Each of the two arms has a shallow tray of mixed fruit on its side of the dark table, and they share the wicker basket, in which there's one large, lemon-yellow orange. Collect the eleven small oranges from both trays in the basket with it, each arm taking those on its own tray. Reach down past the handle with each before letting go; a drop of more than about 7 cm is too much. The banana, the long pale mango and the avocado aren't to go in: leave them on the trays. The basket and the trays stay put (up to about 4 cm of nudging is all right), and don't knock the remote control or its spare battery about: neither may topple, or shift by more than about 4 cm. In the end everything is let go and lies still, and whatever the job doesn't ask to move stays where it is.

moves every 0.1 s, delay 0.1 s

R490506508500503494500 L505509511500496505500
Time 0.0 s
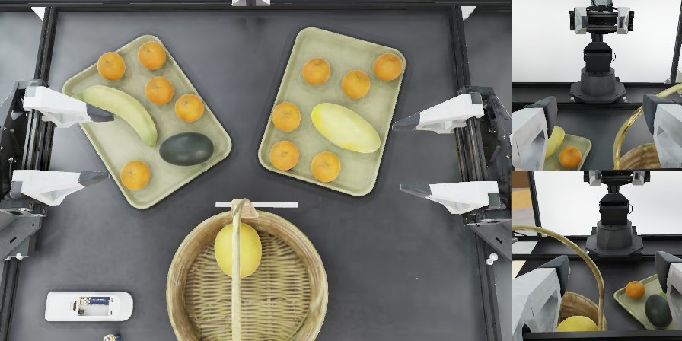C574 R538626290400493497497498600063 L459625294600494501501497400063

R481513516500506488500 L510517522499492510500
R470520530499510482500 L514530540498486517500
R464523540498513478500 L515533552497483521500
R464528548497514476500 L510536559496481522500
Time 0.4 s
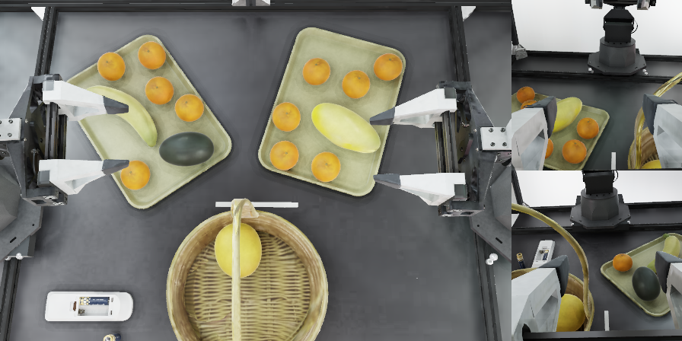C574 R531634296401510504504499600063 L462634302599511511511497401063

R467531551496514475500 L505538561495481523500
R473535553495514475500 L498539560494481522500
R477535554494514476500 L493538559493481522500
R484536555493514477500 L485538558491481521500
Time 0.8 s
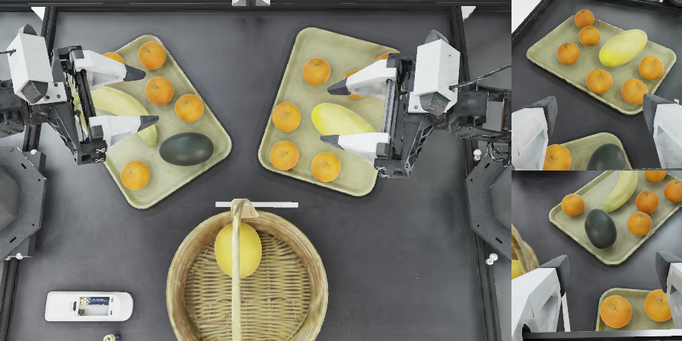C574 R520651316414547520523500597063 L462654325583544533537499407063

R488538555493514477500 L480538557490481521500
R494538555492514478500 L473537554489481520500
R499539555492514479500 L469537551487481520500
R505540554491514479500 L463536547486481519500
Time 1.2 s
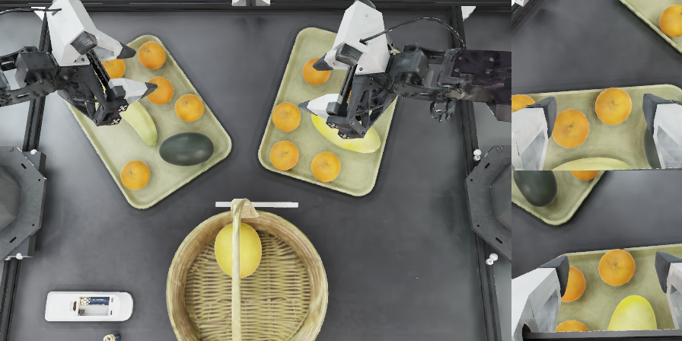C574 R518668334436572526539501592063 L452670343558570541558499418063

R508539552490514480500 L458537544485481519500
R512536549490513482500 L455534538484482517500
R515535545490513483500 L454532533484482515500
R514526536492510487500 L462523525487485511500
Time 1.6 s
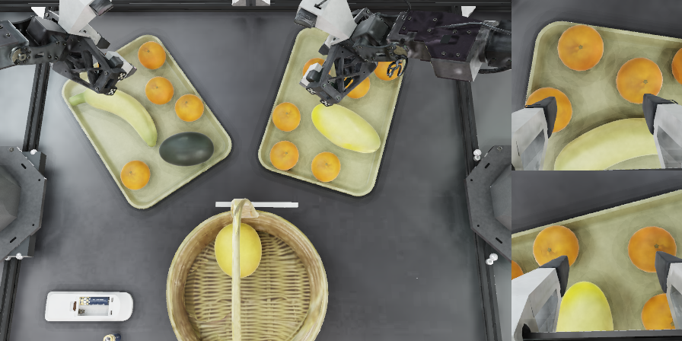C574 R523685350461589523553501585063 L436685356530589534575500433063

R511517529494508491500 L470515519490488508500
R505504516498505496500 L484504512495494504500
R500494509 L495497508499497501500
R496489505 L502493506
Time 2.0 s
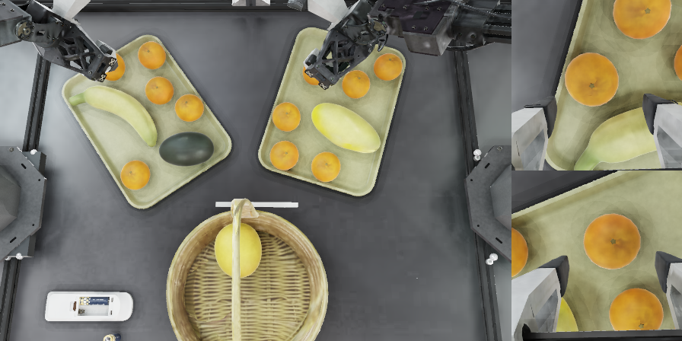C574 R527693356472594520559501581063 L428691359520594527581500441063

R496489503 L504492505
R496488503 L503492505
R496488503 L503492505
R496489502 L503493504
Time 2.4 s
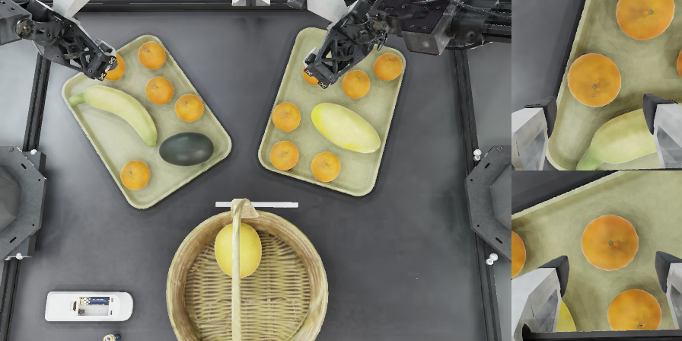C574 R527692357473594520559500580063 L427691360519594527581501441063

R497491501 L502495502
R497491501 L501496501
R498493500 L501496501
R499496500
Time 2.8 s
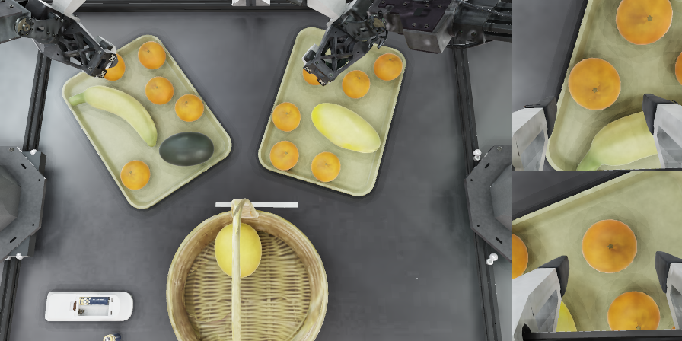C574 R526690357471593521560500580063 L428689361520594529581500441063

R499498500
hold
hold
R500515500 L499514503
R500531500 L500527505500499499500
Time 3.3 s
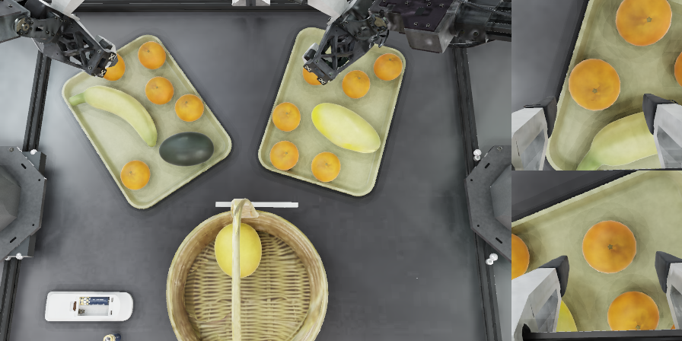C574 R525690358470593522560500580063 L428689361521593530581500442063

R501544499 L498540503
R504552497498500498500 L495545498
R506546497498500497500 L494540495
R507538497498500497500 L495531495
